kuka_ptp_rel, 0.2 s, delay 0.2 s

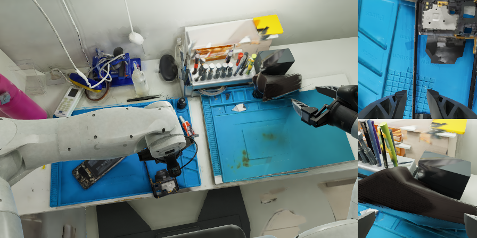R joints -108 -70 139 -114 -6 39 72, 355 -409 186, 77 29 -57, 34 -94 -2, 80. L joints 16 -67 14 -106 20 8 -75, 287 -11 66, -1 0 -100, -17 99 0, 19. Camera 99 -12 834, 36 -6 -93, -16 -99 0

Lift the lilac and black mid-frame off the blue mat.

L: PTP_REL {A1 0.17, A2 -1.05, A3 2.37, A4 1.49, A5 -0.02, A6 -0.06, A7 2.57}
L: GRIP(18.0)
